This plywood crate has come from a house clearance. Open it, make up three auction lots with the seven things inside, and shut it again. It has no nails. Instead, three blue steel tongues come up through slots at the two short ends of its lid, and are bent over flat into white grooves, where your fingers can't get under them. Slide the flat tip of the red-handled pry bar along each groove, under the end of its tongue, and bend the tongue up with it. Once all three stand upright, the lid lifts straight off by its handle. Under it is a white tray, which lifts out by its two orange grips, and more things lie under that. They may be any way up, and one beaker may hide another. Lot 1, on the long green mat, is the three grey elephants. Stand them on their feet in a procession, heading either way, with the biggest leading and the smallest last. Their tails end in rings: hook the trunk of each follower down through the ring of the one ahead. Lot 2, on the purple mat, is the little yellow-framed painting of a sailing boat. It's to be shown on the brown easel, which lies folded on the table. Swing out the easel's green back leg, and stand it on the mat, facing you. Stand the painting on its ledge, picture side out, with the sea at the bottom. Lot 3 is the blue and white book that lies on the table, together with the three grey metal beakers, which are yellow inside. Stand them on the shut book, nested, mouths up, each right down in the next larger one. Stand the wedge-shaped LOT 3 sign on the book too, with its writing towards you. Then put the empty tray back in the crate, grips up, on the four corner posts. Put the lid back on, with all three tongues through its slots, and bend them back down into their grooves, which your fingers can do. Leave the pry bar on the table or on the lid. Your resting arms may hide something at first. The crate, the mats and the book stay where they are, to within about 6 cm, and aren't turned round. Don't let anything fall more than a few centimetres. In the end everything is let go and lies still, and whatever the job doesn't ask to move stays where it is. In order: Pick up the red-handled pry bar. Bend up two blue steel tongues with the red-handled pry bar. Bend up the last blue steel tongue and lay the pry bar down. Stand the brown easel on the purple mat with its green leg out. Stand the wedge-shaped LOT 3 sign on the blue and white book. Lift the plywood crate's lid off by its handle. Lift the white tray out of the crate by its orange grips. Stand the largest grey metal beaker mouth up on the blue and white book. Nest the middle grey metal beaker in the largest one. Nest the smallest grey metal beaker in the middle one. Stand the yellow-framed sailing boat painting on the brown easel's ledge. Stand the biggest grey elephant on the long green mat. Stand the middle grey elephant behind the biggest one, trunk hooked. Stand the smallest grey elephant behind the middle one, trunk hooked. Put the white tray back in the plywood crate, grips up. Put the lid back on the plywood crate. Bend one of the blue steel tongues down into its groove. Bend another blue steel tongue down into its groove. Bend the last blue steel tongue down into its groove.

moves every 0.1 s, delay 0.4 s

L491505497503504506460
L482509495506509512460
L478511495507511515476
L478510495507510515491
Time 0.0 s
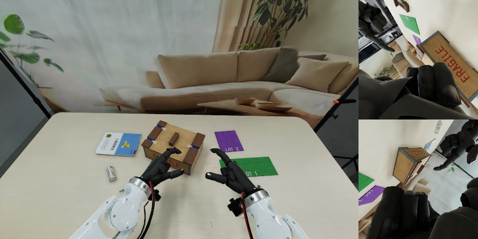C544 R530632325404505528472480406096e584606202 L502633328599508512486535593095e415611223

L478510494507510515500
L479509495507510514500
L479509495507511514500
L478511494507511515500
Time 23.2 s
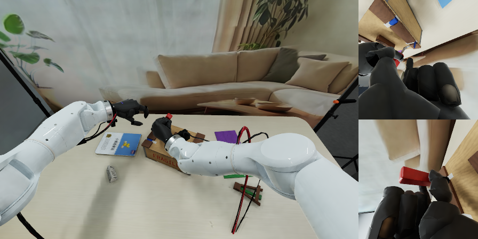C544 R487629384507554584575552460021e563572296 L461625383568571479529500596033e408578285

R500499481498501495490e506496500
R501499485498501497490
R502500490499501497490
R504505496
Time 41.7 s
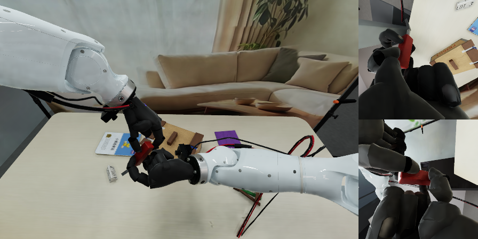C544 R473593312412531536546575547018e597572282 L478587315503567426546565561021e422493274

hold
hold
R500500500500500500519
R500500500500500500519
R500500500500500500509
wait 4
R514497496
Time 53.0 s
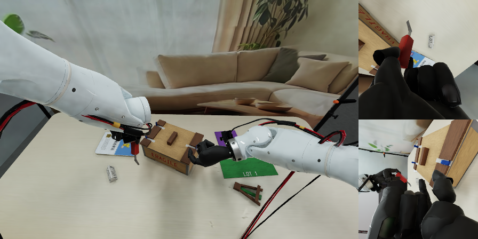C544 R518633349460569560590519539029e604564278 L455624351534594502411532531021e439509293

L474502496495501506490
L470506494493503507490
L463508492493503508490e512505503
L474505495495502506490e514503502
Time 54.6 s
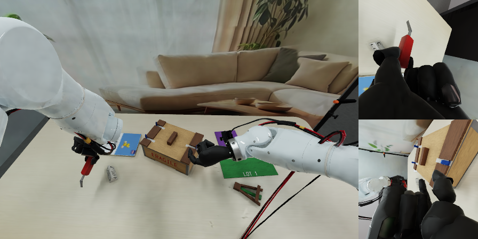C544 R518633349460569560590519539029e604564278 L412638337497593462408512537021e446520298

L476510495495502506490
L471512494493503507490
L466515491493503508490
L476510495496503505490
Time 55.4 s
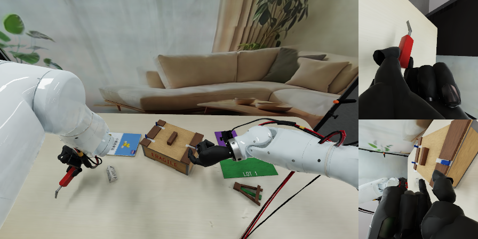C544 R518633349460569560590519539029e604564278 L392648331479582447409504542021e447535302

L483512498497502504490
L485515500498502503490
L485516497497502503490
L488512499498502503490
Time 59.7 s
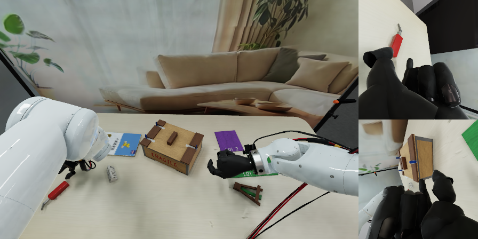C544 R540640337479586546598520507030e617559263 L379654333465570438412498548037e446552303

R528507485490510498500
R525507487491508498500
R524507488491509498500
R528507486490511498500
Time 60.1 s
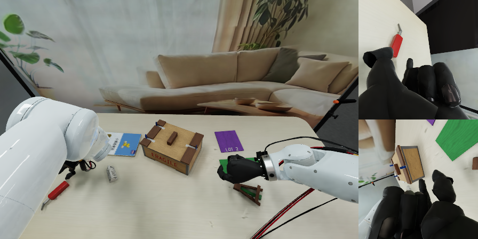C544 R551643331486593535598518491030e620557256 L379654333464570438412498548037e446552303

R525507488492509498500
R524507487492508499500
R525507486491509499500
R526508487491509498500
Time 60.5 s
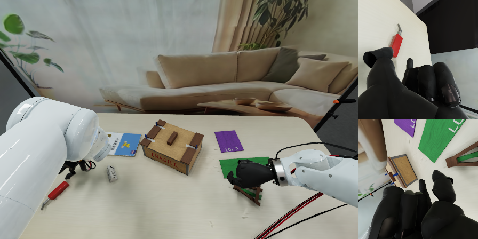C544 R560646326492597524596513477030e622555251 L379654333464570438412498548037e446552303

R515504493495505499500
R512503494496504499500
R513504493495505499500
R514504494496505499500
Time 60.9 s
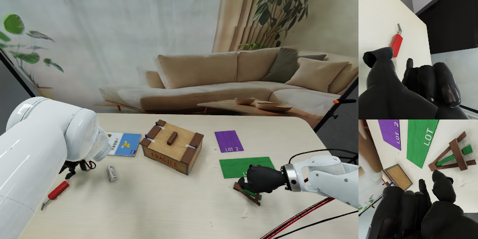C544 R571649320497599511593507463030e624554246 L379654333464570438412498548037e446552303

R512504495497504499500
R510503495497503499500
R508503495497503499500
R508502496497503499500
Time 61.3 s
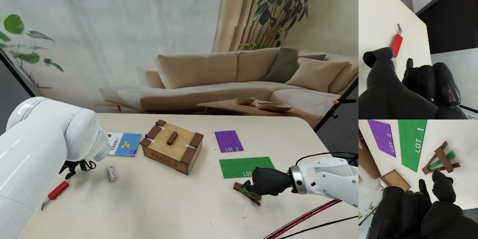C544 R575650318498600506590504458030e625553244 L379654333464570438412498548037e446552303

R508502496497503499500
R509502497498503499500
R506502498
R503501499
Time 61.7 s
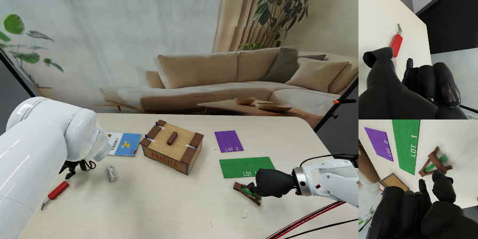C544 R578651316499600502589501454030e625553242 L379654333464570438412498548037e446552303

hold
hold
hold
hold
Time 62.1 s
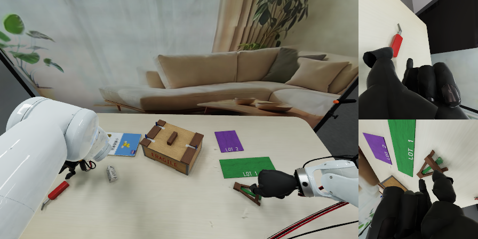C544 R580651316500600500588500452030e625553242 L379654333464570438412498548038e446552303

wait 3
R501511500
R502519500
R501520499
R500512500
R499510500
R499510501
R499510500
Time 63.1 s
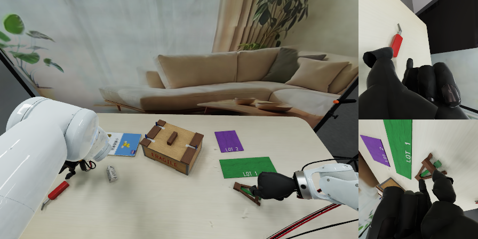C544 R581656316500600500587500452030e624554244 L379654333464570438412498548038e446552303

R499508500
R499505500
R499505500
R499506501
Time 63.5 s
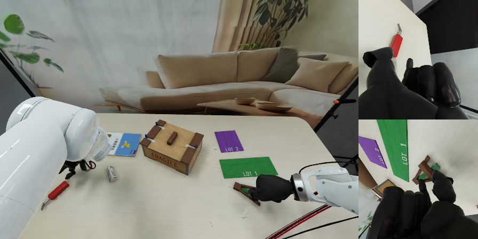C544 R581660316501600500587499452030e624556246 L379654333464570438412498548038e446552303

R498508500
R498505500
R499502500
hold
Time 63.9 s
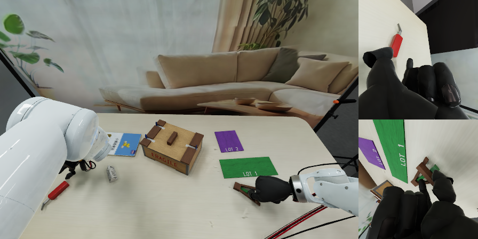C544 R581663316501600500587499452030e623557248 L379654333464570438412498548038e446552303

hold
hold
hold
hold
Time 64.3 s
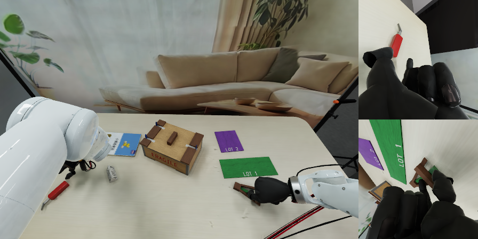C544 R581664316501600500587499452030e623557249 L379654333464570438412498548038e446552303

R499500500500500501469
R500500500500500501469
hold
hold
hold
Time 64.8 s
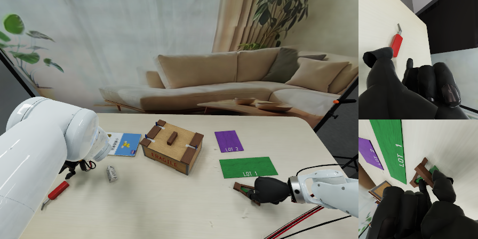C544 R581664316500600500588500452009e623557249 L379654333464570438412498548038e446552303

R496496498500504500496
R493491497500509500496
R488492495500514500496
R485496495500517500496
R482498492500518501496
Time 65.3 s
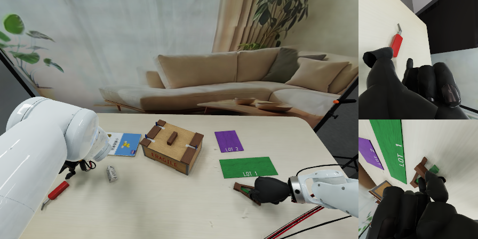C544 R580664316500600500586500450009e623557248 L379654333464570438412498548038e446552303

R483499491500518501496
R483499491499518501496
R483499491499518501496
R483499491500517500496
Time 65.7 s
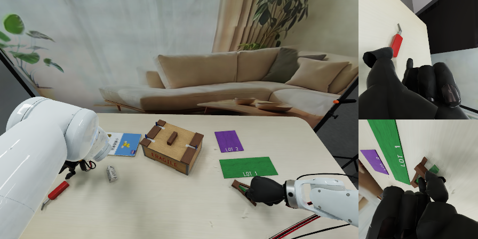C544 R575662314500600500572500430009e624556244 L379654333464570438412498548038e446552303

R483500490500517500496
R481500491499518501496
R480500491499518501496
R480499492500517501496
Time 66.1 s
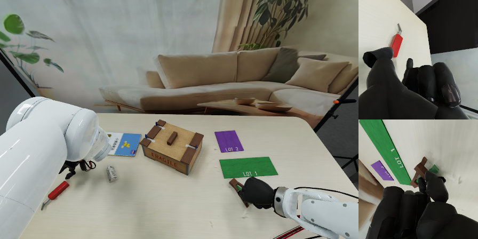C544 R570662312500600500553500415009e624556242 L379654333464570438412498548038e446552303

R480499492499517501496
R481500492499517501496
R481499493500516501496e491521512
R487500495500509501496e494515505
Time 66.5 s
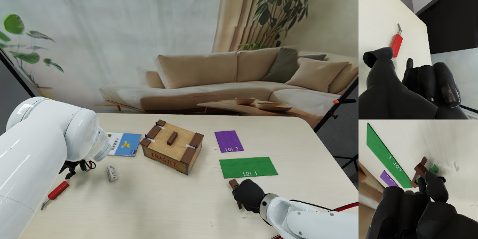C544 R564662309501600500524500403009e623560246 L379654333464570438412498548038e446552303

R488500496500508501496
R492499497500510500496
R488499497500509501496
R491499499500507501496
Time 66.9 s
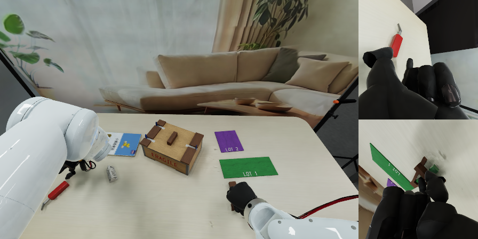C544 R558662307500600499503499400009e620566251 L379654333464570438412498548038e446552303

R493502499500504501496e496513498
R495504500500503500496e496514494
R498507498500504500496
R498504500
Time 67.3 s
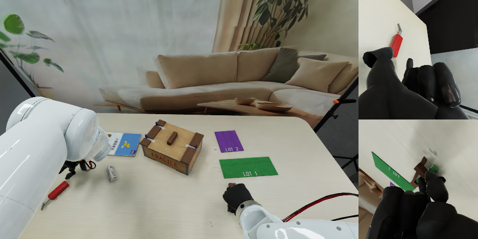C544 R555662306500600499489499401009e618571253 L379654333464570438412498548038e446552303

hold
hold
hold
hold
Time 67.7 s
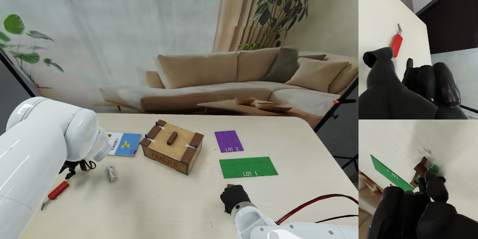C544 R554664305500600499485499401009e616575253 L379654333464570438412498548038e446552303

hold
hold
hold
R500500500500500500526
R500500500500500500526
R500500500500500500513
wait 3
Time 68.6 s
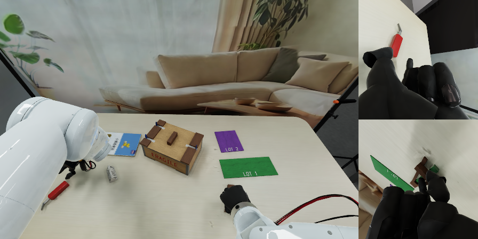C544 R554664305500600499485499401025e616575253 L379654333464570438412498548038e446552303

hold
R500486501499496501500
R500472503499492501500
R502476508500488502500
R502489508500484502500
R505497507499483502500
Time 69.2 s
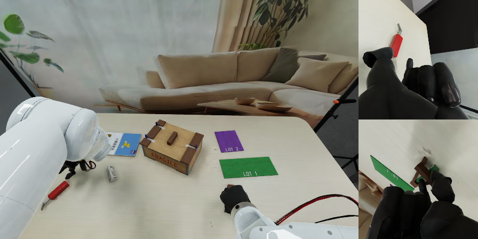C544 R553663305499600498488498401026e617573252 L379654333464570438412498548038e446552303

R506498508499483502500
R507498509499483501500
R506499509499483501500
R506498510499483502500
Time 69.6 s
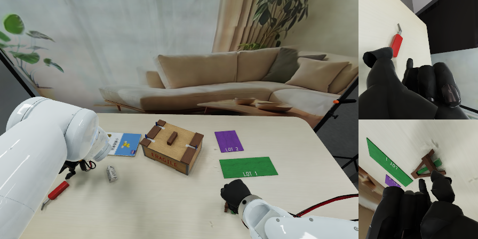C544 R552657307496600496511496401026e621565248 L379654333464570438412498548038e446552303

R506498510499483502500
R506498510500483502500
R506499510500483502500
R506499510499483501500
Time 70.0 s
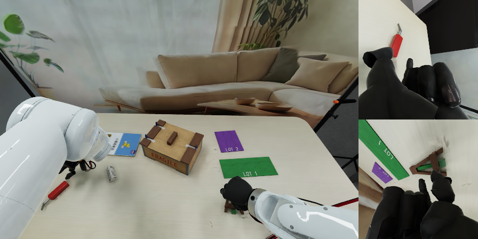C544 R553657309494600492537495407026e623561245 L379654333464570438412498548038e446552303

R505499510499483501500
R502498510499483502500e497507506
R503499510499483502500e496508507
R503499510499483503500
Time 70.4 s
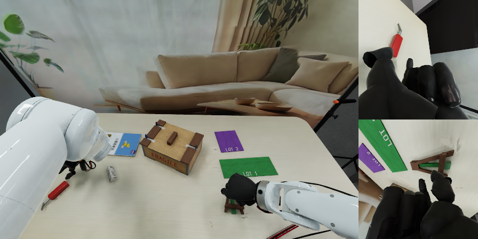C544 R555657312494599489561495421027e623559245 L379654333464570438412498548038e446552303

R503500509499483502500
R503499511499483502500
R502498510499482502500
R503499511499483502500
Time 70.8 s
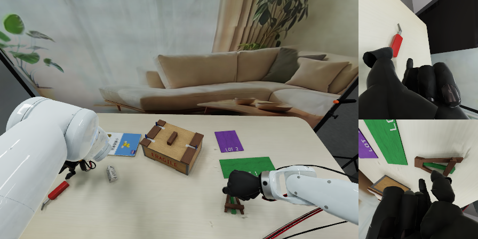C544 R555656314494599486578496437027e622561248 L379654333464570438412498548038e446552303

R502499510498483502500
R502500509498483502500
R502499510499483502500
R502500507499490501500
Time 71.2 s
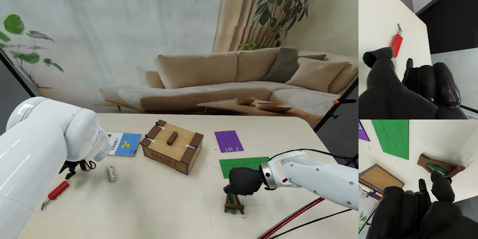C544 R555656318495598482593498464027e619564256 L379654333464570438412498548038e446552303

R501499504
hold
hold
hold
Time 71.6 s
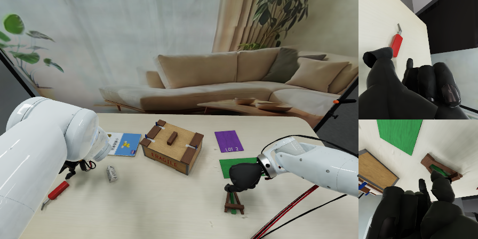C544 R556656321496598479599501485027e614566264 L379654333464570438412498548038e446552303

R501500500500500500536
R501500500500500500536
R501500500500500500515
hold
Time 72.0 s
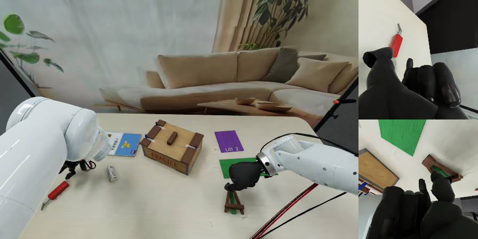C544 R556656321497598479599500485027e614566265 L379654333464570438412498548038e446552303

hold
hold
hold
R500510498500499500500
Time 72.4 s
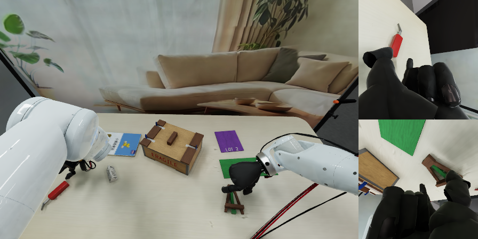C544 R556656321497598479599500486061e613567266 L379654333464570438412498548038e446552303

R500518496500498500500
R498520494499497500500
R498513496
R498510497
R498510497
R498510497
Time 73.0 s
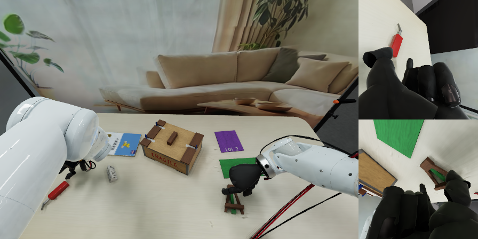C544 R557661320497598479599500488061e612568267 L379654333464570438412498548038e446552303

R498509497
R498505497
R498505497
R498507498
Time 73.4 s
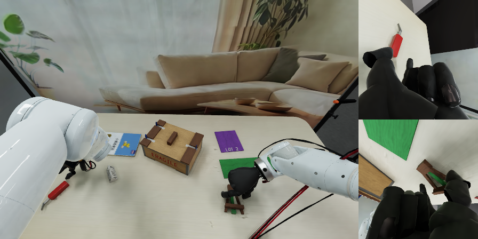C544 R557665319497598479599500488062e611570268 L379654333464570438412498548038e446552303

R498509497
R498506497
R498503498
R498501499
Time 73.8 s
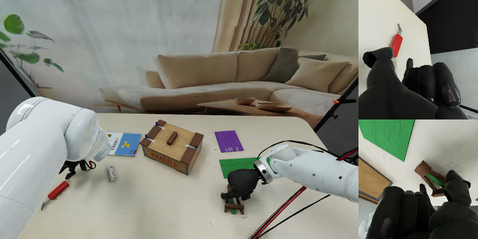C544 R556667319497598479599500488062e610571268 L379654333464570438412498548038e446552303

R498501499
R498501499
R498501499
hold
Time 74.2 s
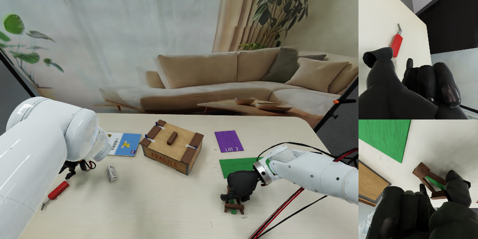C544 R556668318497598479599500488062e610572268 L379654333464570438412498548038e446552303

hold
R500500500500500500462
R500500500500500500462
R500500500500500500487
R500500500500500500491
R500500500500500500491
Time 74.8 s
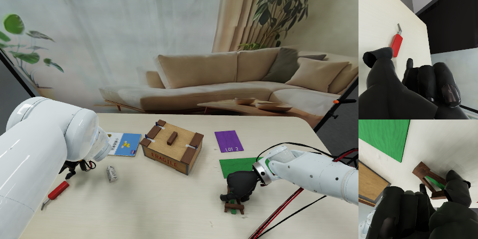C544 R556668318497598479599500488041e610572268 L379654333464570438412498548038e446552303

R500500500500500500491
R500492500
R500483500
R501472502
R501465503
R500477503
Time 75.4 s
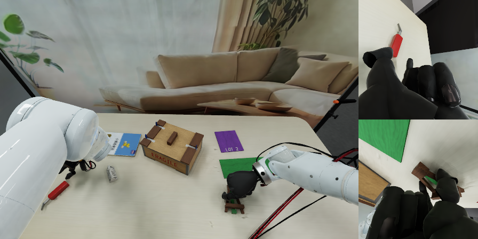C544 R556668318497598478599500489039e610571268 L379654333464570438412498548038e446552303

R500491503
R500499500
hold
hold
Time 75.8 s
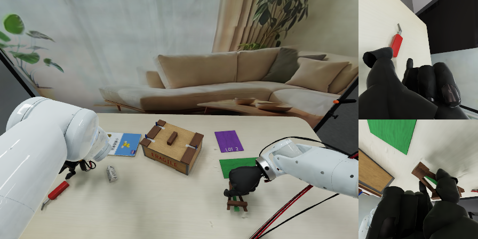C544 R556657318497598479599500489039e613567265 L379654333464570438412498548038e446552303

R497495504503503502490 L512496500503494495460
R493491507505506504490 L524492500505489489460
R491489506505507506490 L528489502506487487494
R491490506505507506490 L528490500506486487500
R491490506505506505490 L529490500506487487500
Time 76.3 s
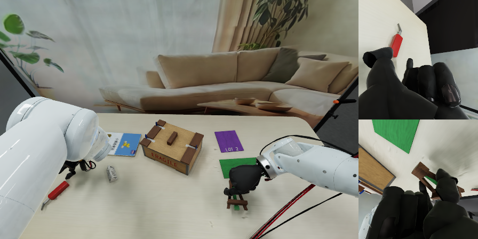C544 R555657319496598480599502487039e614566264 L381654333468572438411499545008e445550303

R491490506505506505490 L529490500506487487500
R490489506505507505490 L530490499505487486500
R491490505505507505490 L529490499505487486500
R491490505505506506490 L529490500506487487500
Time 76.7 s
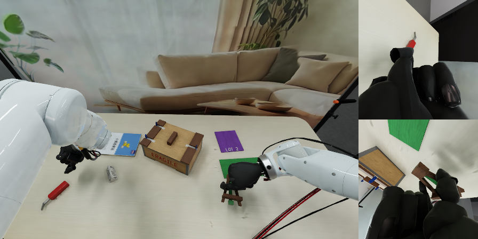C544 R552652322487598489597511478039e617566260 L392650333494581441405514528000e443540303

R491490506505506506490 L529490500506487487500
R491490506505506505490 L529490499506487487500
R490490506505506505490 L529490499506486487500
R490490506505507505490 L530491499506487487500
